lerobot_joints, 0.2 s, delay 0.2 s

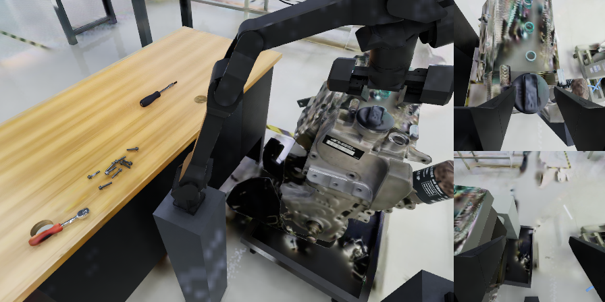R joints -1 71 73 -44 0 1, 354 -315 276, 75 -1 -66, -3 -100 -1, 86. L joints -69 108 128 -87 -23 -61, 206 -38 300, 50 -20 -84, -9 -98 17, 51. Camera -325 40 618, 62 31 -72, 43 -90 -1
{"right_j1.pos": -0.7, "right_j2.pos": 70.5, "right_j3.pos": 72.7, "right_j4.pos": -43.5, "right_j5.pos": 0.2, "right_j6.pos": 1.0, "right_grip.pos": 100, "left_j1.pos": -68.8, "left_j2.pos": 108.1, "left_j3.pos": 128.3, "left_j4.pos": -87.0, "left_j5.pos": -23.2, "left_j6.pos": -61.2, "left_grip.pos": 60}

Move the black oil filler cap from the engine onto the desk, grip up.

{"right_j1.pos": -0.7, "right_j2.pos": 70.5, "right_j3.pos": 72.7, "right_j4.pos": -43.5, "right_j5.pos": 0.2, "right_j6.pos": 1.0, "right_grip.pos": 100, "left_j1.pos": -68.7, "left_j2.pos": 110.0, "left_j3.pos": 127.5, "left_j4.pos": -88.2, "left_j5.pos": -22.4, "left_j6.pos": -62.7, "left_grip.pos": 62}
